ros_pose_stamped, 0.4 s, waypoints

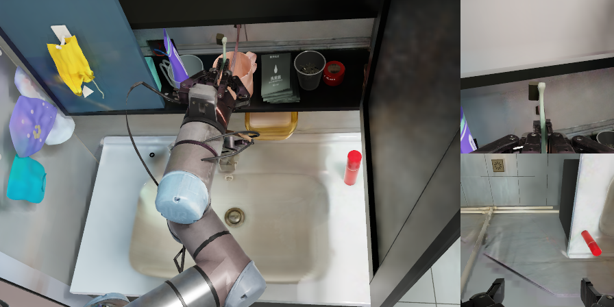R 371 -367 427, 50 0 -87, 2 100 1, 88. L 548 134 515, 98 -11 -17, -13 -98 -14, 7. Camera -1 -8 1181, 47 15 -87, 7 -99 -13
right_pose: {position: {x: 0.3705, y: -0.3671, z: 0.4271}, orientation: {x: 0.010, y: 0.966, z: 0.001, w: 0.257}}
right_gripper: {position: 0.0876}
left_pose: {position: {x: 0.5475, y: 0.1342, z: 0.5152}, orientation: {x: -0.760, y: 0.096, z: -0.643, w: 0.009}}
left_gripper: {position: 0.0074}

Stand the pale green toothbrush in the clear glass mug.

left_pose: {position: {x: 0.5490, y: 0.1798, z: 0.5639}, orientation: {x: -0.732, y: 0.007, z: -0.681, w: 0.000}}
left_gripper: {position: 0.0003}
